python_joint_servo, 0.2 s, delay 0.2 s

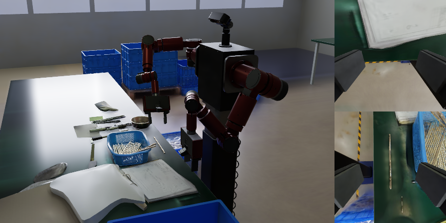R joints -3 77 136 83 -64 12 -40, 362 -81 119, 11 55 -82, 99 -5 9, 78. L joints -115 -90 107 -115 -12 139 -22, 379 426 112, -1 -1 -100, -4 -100 1, 78. Camera 943 1678 856, -32 -88 -34, -94 34 0
right.servo_j([-0.056, 1.345, 2.367, 1.455, -1.115, 0.204, -0.693])
right.gripper.move(0.078)
left.servo_j([-2.004, -1.573, 1.865, -2.005, -0.206, 2.424, -0.377])
left.gripper.move(0.078)

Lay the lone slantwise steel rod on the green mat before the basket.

finish()
